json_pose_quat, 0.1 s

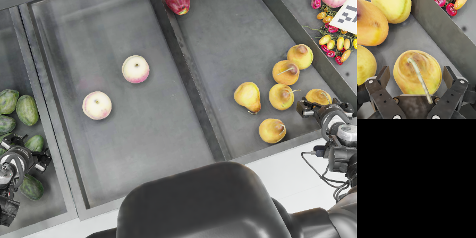R 324 -485 38, 59 -15 -80, -25 -97 0, 87. L 376 357 36, 46 -15 -88, 69 68 24, 65. Camera 85 -4 1309, 21 -5 -98, -22 -98 0
{"right": {"position": [0.324, -0.485, 0.038], "rotation": [0.042, 0.940, -0.121, 0.317], "gripper": 0.087}, "left": {"position": [0.376, 0.357, 0.036], "rotation": [0.246, 0.399, 0.883, 0.026], "gripper": 0.065}}

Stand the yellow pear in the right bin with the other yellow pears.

{"right": {"position": [0.304, -0.481, 0.075], "rotation": [0.042, 0.940, -0.120, 0.318]}, "left": {"position": [0.365, 0.365, 0.076], "rotation": [0.248, 0.399, 0.882, 0.029], "gripper": 0.066}}
